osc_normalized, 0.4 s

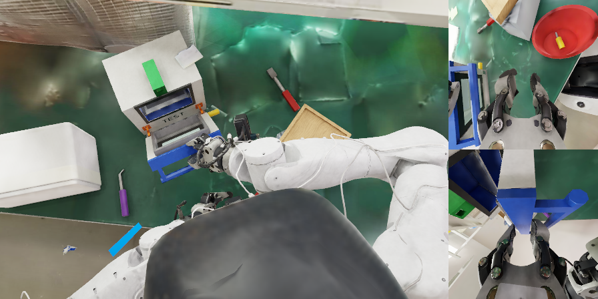R 371 7 211, 52 53 -68, -78 -3 -62, 31. L 226 -29 145, 27 -68 -68, -92 3 -39, 26. Camera 179 -8 1038, 19 -7 -98, -34 -94 0

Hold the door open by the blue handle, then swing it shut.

[0.000, 0.000, 0.000, 0.000, 0.000, 0.000, 1.00, 0.237, 0.336, 0.219, 0.008, -0.182, 0.040, 0.57]
